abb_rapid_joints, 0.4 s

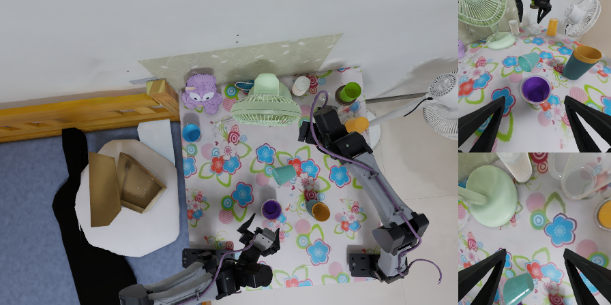R joints 28 132 121 -59 2 38, 474 -68 121, 32 12 -94, -15 -97 -18, 83. L joints -78 47 17 -12 -39 -29, 152 103 130, 74 -43 -52, -51 -86 -1, 89. Camera 329 162 1057, 7 7 -99, 1 -100 -7
T_ROB_R: MoveAbsJ [27.9,132.2,120.8,-58.6,2.3,37.7], vmax, fine, tool0;
T_ROB_R: g_MoveTo 83.5;
T_ROB_L: MoveAbsJ [-78.4,47.0,17.0,-12.2,-39.3,-29.1], vmax, fine, tool0;
T_ROB_L: g_MoveTo 89.1;

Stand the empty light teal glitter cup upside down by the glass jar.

T_ROB_R: MoveAbsJ [27.9,135.4,124.5,-70.2,-8.8,55.2], vmax, fine, tool0;
T_ROB_R: g_MoveTo 83.7;
T_ROB_L: g_MoveTo 89.2;
